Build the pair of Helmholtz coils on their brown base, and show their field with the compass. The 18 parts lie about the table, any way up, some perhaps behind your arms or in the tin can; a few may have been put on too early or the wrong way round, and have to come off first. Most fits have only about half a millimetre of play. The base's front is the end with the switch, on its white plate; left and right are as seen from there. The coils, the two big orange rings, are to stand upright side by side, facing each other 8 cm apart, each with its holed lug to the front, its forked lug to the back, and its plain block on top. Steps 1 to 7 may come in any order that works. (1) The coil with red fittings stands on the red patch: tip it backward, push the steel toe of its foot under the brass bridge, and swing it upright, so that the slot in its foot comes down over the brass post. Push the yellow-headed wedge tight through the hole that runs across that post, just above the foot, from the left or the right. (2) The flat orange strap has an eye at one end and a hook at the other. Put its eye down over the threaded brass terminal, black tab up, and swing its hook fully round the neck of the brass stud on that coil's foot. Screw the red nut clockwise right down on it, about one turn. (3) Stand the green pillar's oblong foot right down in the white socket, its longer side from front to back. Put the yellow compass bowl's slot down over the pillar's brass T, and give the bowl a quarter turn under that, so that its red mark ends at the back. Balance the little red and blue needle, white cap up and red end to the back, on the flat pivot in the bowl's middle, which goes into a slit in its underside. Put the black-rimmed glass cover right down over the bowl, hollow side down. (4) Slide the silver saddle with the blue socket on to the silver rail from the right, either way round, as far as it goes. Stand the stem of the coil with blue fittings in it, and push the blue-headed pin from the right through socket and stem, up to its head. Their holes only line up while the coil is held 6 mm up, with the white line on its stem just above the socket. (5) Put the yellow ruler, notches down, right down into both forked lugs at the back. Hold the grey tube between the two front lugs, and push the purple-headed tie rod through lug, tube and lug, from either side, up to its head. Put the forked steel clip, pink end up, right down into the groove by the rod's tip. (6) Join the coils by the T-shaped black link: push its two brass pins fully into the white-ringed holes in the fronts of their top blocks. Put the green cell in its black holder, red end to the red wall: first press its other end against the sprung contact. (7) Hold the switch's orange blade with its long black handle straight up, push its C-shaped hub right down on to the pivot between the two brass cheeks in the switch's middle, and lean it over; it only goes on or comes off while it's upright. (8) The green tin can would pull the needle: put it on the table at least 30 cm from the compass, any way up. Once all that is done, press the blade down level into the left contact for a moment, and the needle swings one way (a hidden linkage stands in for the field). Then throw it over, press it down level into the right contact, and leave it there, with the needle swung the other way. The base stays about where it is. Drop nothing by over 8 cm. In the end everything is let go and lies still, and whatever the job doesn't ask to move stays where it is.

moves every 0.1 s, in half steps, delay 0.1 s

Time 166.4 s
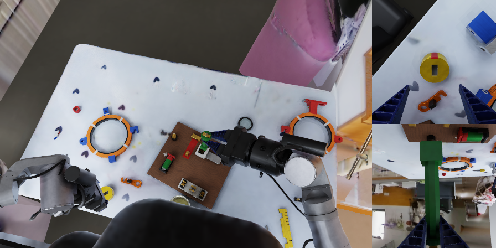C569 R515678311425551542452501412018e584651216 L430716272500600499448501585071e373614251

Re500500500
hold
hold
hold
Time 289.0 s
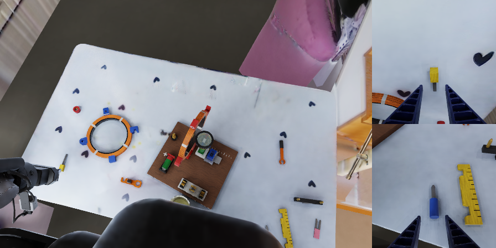C569 R573723229494561579600500507035e605617180 L384722293504597525401500515034e368605230

R500518516 L501524506
R501516514 L499518504
R500508510 L499510502
R500506508 L501508504
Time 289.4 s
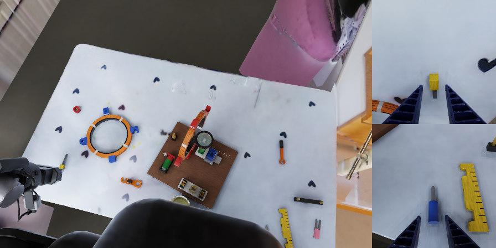C569 R573726232493561579600500508035e605620181 L384726294504597525401500515034e369610230

R499508506 L501510504
R500510508 L501512504
R502510508 L500512502
R500510510 L501510504
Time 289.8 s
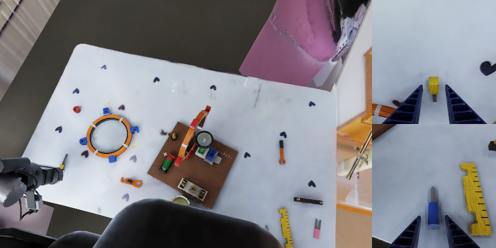C569 R573728233493561579600500508035e604621181 L385728294504597525401500515034e369612230

R500508508 L500508502
R499504504500500500465 L500504502502498500466
R500500502500500500465 L500502502500498500466
R500500502500500500479 L500500502500500500480
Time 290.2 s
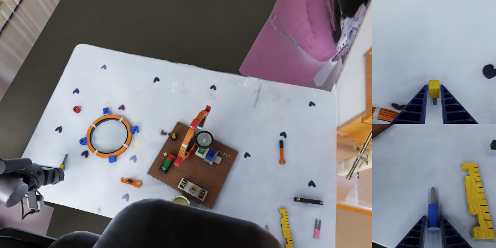C569 R573729234493561579600500508015e604622182 L385730294504597525401500514014e370613230

R502500501500500500487 L500498502500500500487
R500500500500500500487 L500500500500500500487
R500500500500500500487 L500500502500500500487
hold
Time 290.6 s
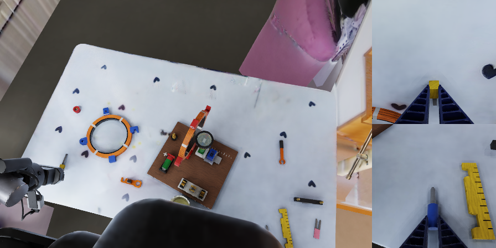C569 R573729234493561579600500508014e604621182 L385730295504597525401500514014e369611231

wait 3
R499482502500498498490 L507466503500504500490
R497464503501496498490 L515434503500508500490
R489454507505490497490 L542450513502522500490
R483454506507486494490 L567482515500534498490
R483468508507484494490 L576498517500538498490
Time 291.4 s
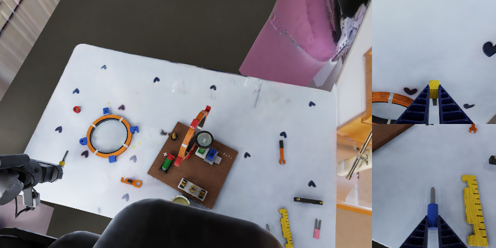C569 R571721235490559580599496515014e606617183 L392721296507597524404500528014e368606234

R482482510507482494490 L574500519502538500490
R484490512508480492490 L574502515500538500490
R486492511508480492490 L576500517500538498490
R484494512506480492490 L576500519501538498490
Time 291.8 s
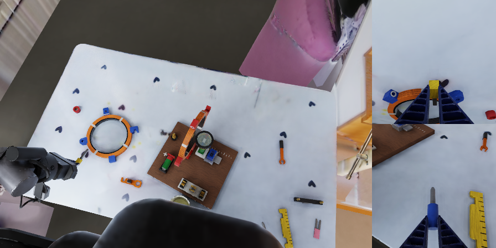C569 R567718237481555582595491528014e607615184 L406721299513597521416500554014e370609240

R485494514508480492490 L576500517501538498490
R486494520508480492490 L576500517500536498490
R487494522508480492490 L574500519500536500490
R488492526508480492490 L573502520500538500490
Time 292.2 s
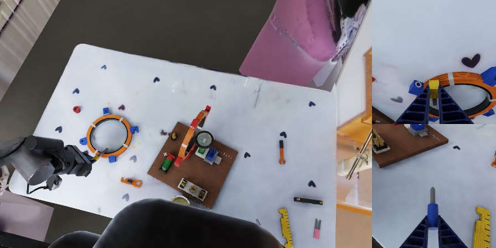C569 R564716241472551581589483541014e608615186 L421722302519597517434500575014e373615247

R490494527508480492490 L573502520500538498490
R491492533508480492490 L573500520502536500490
R492492537508482492490 L573500520502536500490
R492492543508482492490 L572500518500538500490
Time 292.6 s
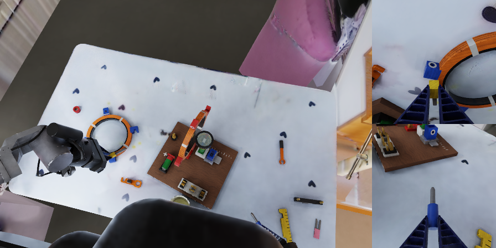C569 R561715247463549579582476553014e609615189 L436722306523597511457500590014e378623255

R491492547508480492490 L571502520500536500490
R494492553510480491490 L573502520500536498490
R496492554510480491490 L572502518500536498490
R495492559510480491490 L571500520502536500490
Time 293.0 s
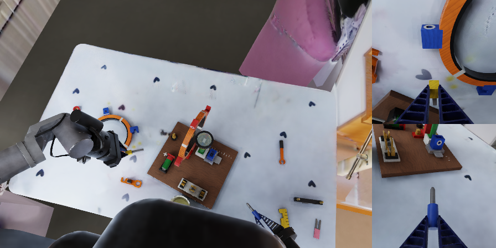C569 R560714256454546576572468562014e610615194 L450723309525597504483501598014e386629264

R496490563508480492490 L570500518500536500490
R495490567508480492490 L570500518500536500490
R498490568510480491490 L569502521500536500490
R498492568510480491490 L570502518500536500490
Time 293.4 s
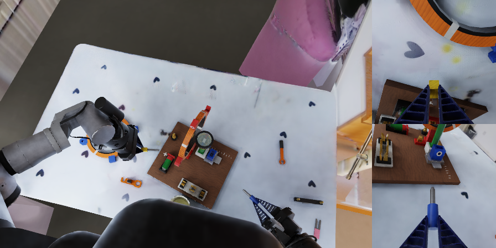C569 R558712269446545571560461570014e610615201 L464723312526597497510501599014e398634273

R497494566508482492490 L566500519500536500490
R500496543505490497490 L542500513500522500490
R500496533505490497490 L534500513500516500490
R497498531503490495490 L535502508500520500490
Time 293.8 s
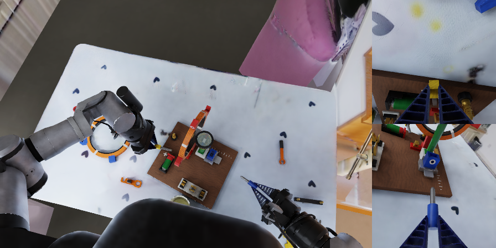C569 R558711278441544568551456574014e610615208 L474724315524597492529501596014e409636280

R499494537505490495490 L542500511502520500490
R498496525503492497490 L527502508500514502490
R499498521503494497490 L522500505500510500490
R498498519 L520500506500510500490
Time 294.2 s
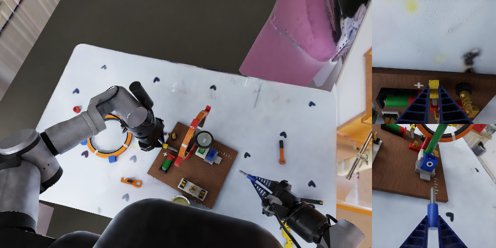C569 R558710285438544565545452575014e610615212 L481723316524597489540500592014e416636283

R499498515502496500490 L517500504500508500490
R498500511 L515500505500506500490
R498498511502496500490 L511502504500506500490
R498498509 L513500501500506500490
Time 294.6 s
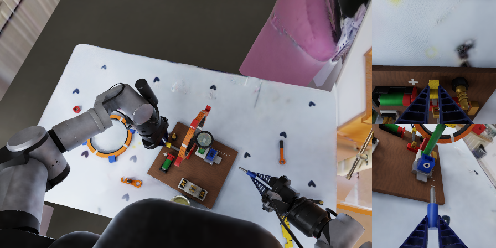C569 R558710287437544564543451576014e610616214 L484724317523597488545500589014e420636284

R500498510501498498490 L511500502500506500490
R498498511 L511500502500506500490
R497498507 L507500503
R497498503
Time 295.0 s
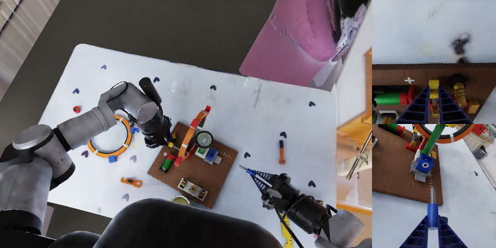C569 R558710289437544564542450576014e609616215 L486724318522597488548500588014e422636285

hold
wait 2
L505500497
L509502494
L511502495
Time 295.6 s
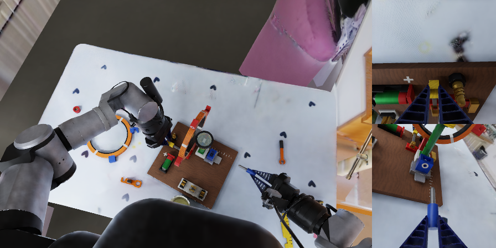C569 R558710289437544564542450576014e609616215 L486724317522597487548500588014e423636285

L509500496
L508500498
L508500498
L508500498
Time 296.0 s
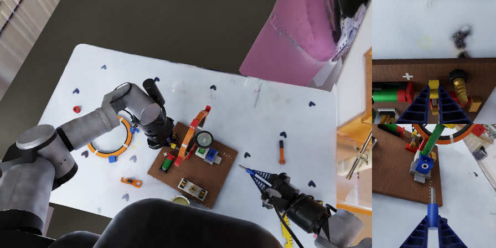C569 R558710289437544564542450576014e609616215 L488724316522597487548500588014e424637285

L507500496
L507500496
L509500496
L511502495
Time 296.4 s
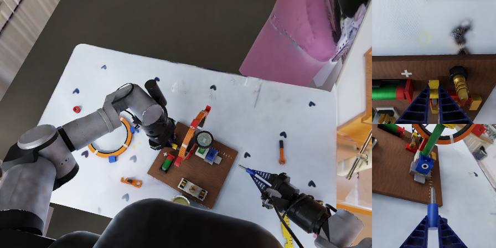C569 R558710289437544564542450576014e609616215 L489724316522597487548500588014e425637285

L511502493
L511500493
L511500493
L511502493
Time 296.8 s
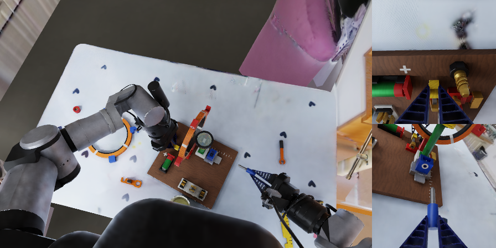C569 R558710289437544564542450576014e609616215 L492724314522597487548500588014e425637285

L507502496
L507502496
L509502494
L511502493
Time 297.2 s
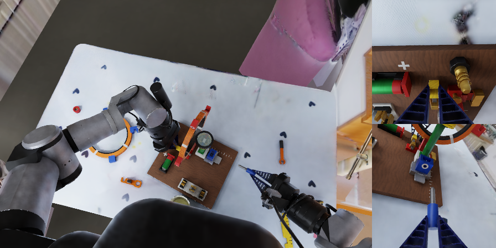C569 R558710289437544564542450576014e609616215 L493724314523597487548500588014e426637285

L507500496
L507502496
L509502496
L507502496
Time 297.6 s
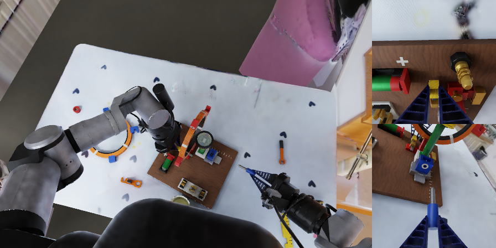C569 R558710289437544564542450576014e609616215 L494724313522597487548500588014e427638285

L509502494
L511502493
L514502490
L500500500
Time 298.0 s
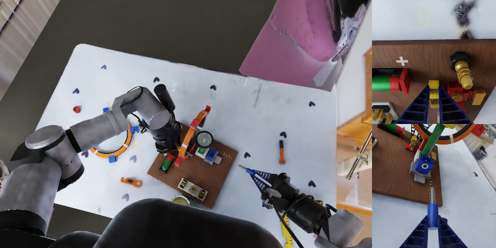C569 R558710289437544564542450576014e609616215 L494724313521597488548500588014e427638285

L500500500500500500490
hold
hold
hold
